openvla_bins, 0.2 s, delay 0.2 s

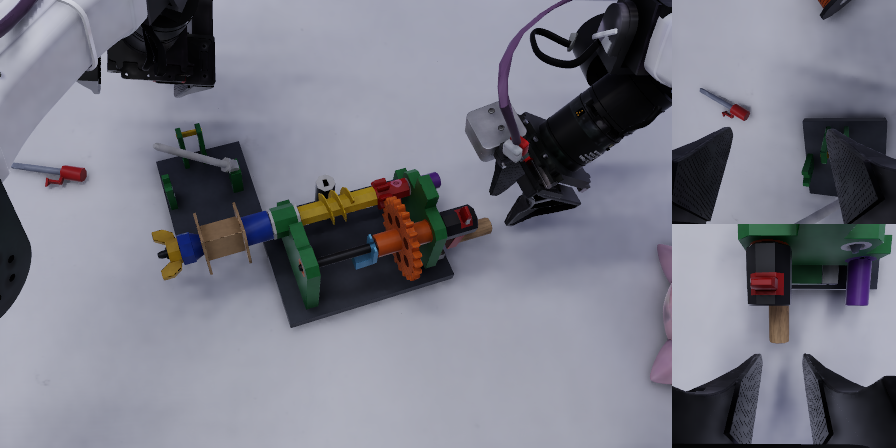R 181 -24 731, -64 53 56, -34 -85 41, 32. L -212 -154 731, -38 -1 93, 93 -2 38, 77. Camera 706, 5 -47 -88

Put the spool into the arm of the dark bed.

128 128 128 128 128 128 93 133 123 141 150 117 118 224
